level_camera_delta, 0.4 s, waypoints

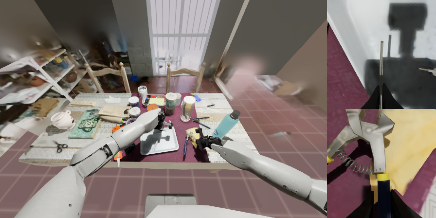R 263 760 327, -21 88 44, 91 1 41, 19. L -37 755 436, 0 100 1, -20 1 -98, 3. Base. Camera 827, -1 75 66, 100 1 0

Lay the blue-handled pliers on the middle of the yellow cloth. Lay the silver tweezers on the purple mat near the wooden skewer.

R524499533501503498481 L452510534499479501497 B500500500
